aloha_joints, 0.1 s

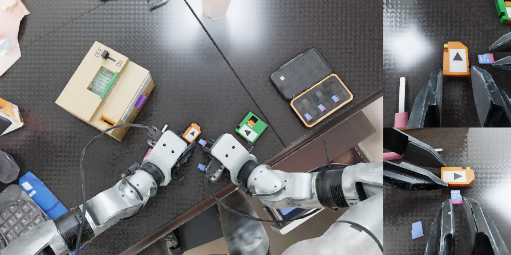R joints -27 -65 86 -18 53 -20 -31, 231 -108 23, 73 43 -53, 50 -86 -1, 9. L joints -52 38 -84 -6 -58 11 16, 258 -68 18, 42 -73 -54, -86 -51 0, 25. Camera 142 -47 720, 19 -6 -98, -35 -94 -1
[-0.905, 0.660, -1.472, -0.104, -1.014, 0.198, 0.280, 0.30, -0.473, -1.135, 1.502, -0.310, 0.921, -0.349, -0.535, 0.11]

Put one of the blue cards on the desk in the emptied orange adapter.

[-0.905, 0.660, -1.472, -0.104, -1.014, 0.198, 0.280, 0.00, -0.497, -1.116, 1.495, -0.284, 0.954, -0.329, -0.518, 0.00]
